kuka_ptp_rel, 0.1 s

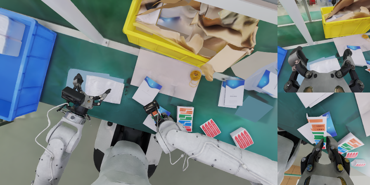R joints -4 -55 -26 -119 -8 42 63, 240 -102 56, 0 0 -100, 74 -67 0, 8. L joints 128 -78 -93 -136 79 -3 -16, 349 237 207, 94 -16 -29, -17 -98 -1, 120. Camera 408 65 782, -10 -1 -100, 28 -96 -1

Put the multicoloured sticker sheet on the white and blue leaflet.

R: PTP_REL {A1 -0.46, A2 -0.04, A3 -0.23, A4 0.66, A5 -0.20, A6 -0.39, A7 -0.45}
R: GRIP(5.2)
